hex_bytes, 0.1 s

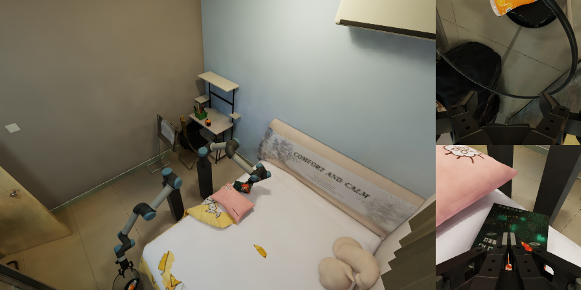R 320 1910 1442, -79 62 6, 8 0 100, 1. L -921 2319 628, 36 70 -62, 57 36 74, 76. Camera 2666, -1 67 74, 100 1 0

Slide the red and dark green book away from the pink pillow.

800800800800800800FF08017F980080080080019E
